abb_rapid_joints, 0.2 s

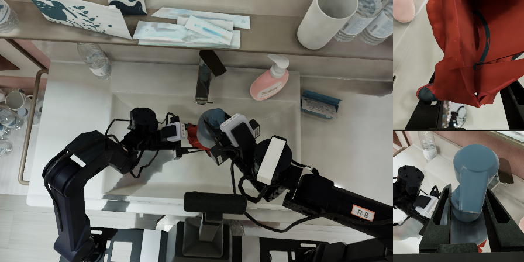R joints 67 88 -78 -1 -30 -5, 302 -1 363, 72 60 -34, 64 -77 -1, 29. L joints -31 111 -36 -59 -46 27, 302 19 125, 14 -96 -25, -99 -14 1, 49. Camera 143 25 979, 21 1 -98, 6 -100 0
T_ROB_R: MoveAbsJ [67.4,88.1,-78.2,-0.6,-30.0,-5.0], vmax, fine, tool0;
T_ROB_R: g_MoveTo 28.9;
T_ROB_L: MoveAbsJ [-31.1,110.6,-35.8,-58.9,-46.3,27.4], vmax, fine, tool0;
T_ROB_L: g_MoveTo 49.0;

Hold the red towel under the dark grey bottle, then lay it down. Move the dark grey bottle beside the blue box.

T_ROB_R: MoveAbsJ [66.5,86.3,-76.8,-0.2,-30.1,-4.9], vmax, fine, tool0;
T_ROB_R: g_MoveTo 0.0;
T_ROB_L: MoveAbsJ [-27.9,112.8,-32.4,-61.8,-48.2,29.1], vmax, fine, tool0;
T_ROB_L: g_MoveTo 12.0;
